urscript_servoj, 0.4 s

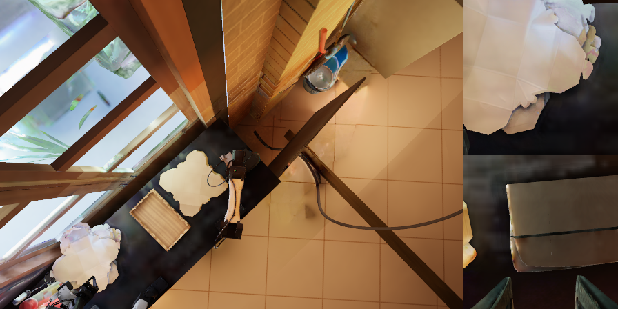R joints -49 89 75 -71 -1 -44, 190 -528 137, 7 -5 -100, -9 -99 4, 41. L joints 12 77 97 -84 7 12, 273 352 293, 44 -2 -90, -2 -100 2, 98. Camera 188 -496 1382, 6 -6 -100, -68 -73 0
servoj([-0.8629, 1.5602, 1.3170, -1.2478, -0.0184, -0.7665]) # right
rq_move(148) # right
servoj([0.2171, 1.3518, 1.6946, -1.4740, 0.1142, 0.2068]) # left
rq_move(0) # left

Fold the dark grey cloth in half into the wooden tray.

servoj([-0.8105, 1.4962, 1.2688, -1.1408, 0.0096, -0.8504]) # right
rq_move(147) # right
